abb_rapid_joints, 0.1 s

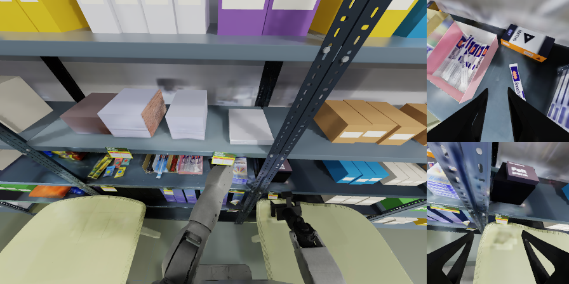R joints 32 -9 -4 118 0 -35 0, 413 -296 115, 79 -8 -61, 2 -99 16, 89. L joints 18 -7 -21 -67 35 30 -58, 688 58 82, 59 34 -73, 41 -91 -9, 36. Torso joints -65. Base. Camera 157 60 842, 69 -1 -73, 0 -100 1
T_ROB_R: MoveAbsJ [31.7,-9.0,-3.9,118.0,-0.5,-34.6,0.0], vmax, fine, tool0;
T_ROB_R: g_MoveTo 89.4;
T_ROB_L: MoveAbsJ [18.0,-6.7,-21.4,-67.3,35.4,30.5,-57.7], vmax, fine, tool0;
T_ROB_L: g_MoveTo 35.5;
Set_torso [-65.0];
Set_base [0.0,0.0,0.0];

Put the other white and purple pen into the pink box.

T_ROB_R: g_MoveTo 90.0;
T_ROB_L: MoveAbsJ [20.5,-10.1,-21.3,-59.9,34.0,27.1,-56.7], vmax, fine, tool0;
T_ROB_L: g_MoveTo 36.5;
Set_base [0.0,-0.1,-0.1];
